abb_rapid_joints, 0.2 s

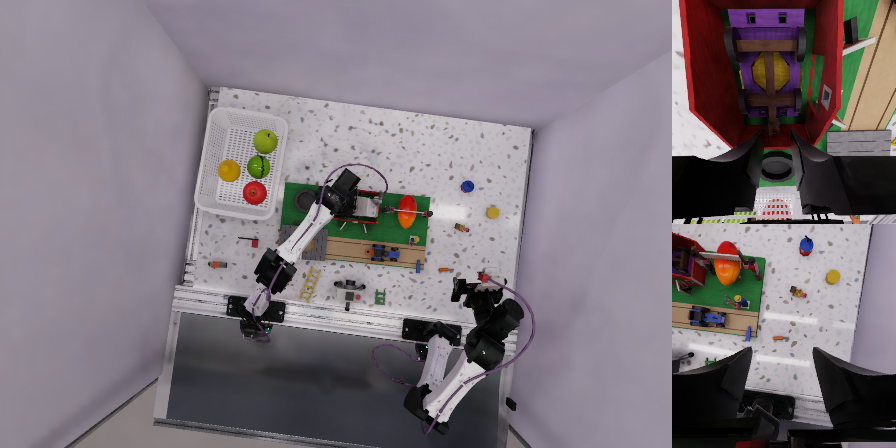R joints -27 48 62 -61 -27 -25, 207 -337 237, 74 12 -66, 15 -99 0, 78. L joints -30 128 111 -64 16 58, 387 62 62, 0 -31 -95, -100 -2 1, 34. Camera 274 52 1429, 4 1 -100, 13 -99 -1
T_ROB_R: MoveAbsJ [-27.2,47.8,62.1,-61.5,-26.8,-25.3], vmax, fine, tool0;
T_ROB_R: g_MoveTo 77.8;
T_ROB_L: MoveAbsJ [-29.6,128.2,110.8,-63.6,16.1,57.8], vmax, fine, tool0;
T_ROB_L: g_MoveTo 34.1;

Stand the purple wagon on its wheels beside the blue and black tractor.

T_ROB_R: g_MoveTo 77.7;
T_ROB_L: MoveAbsJ [-30.0,128.6,109.9,-60.8,16.0,57.3], vmax, fine, tool0;
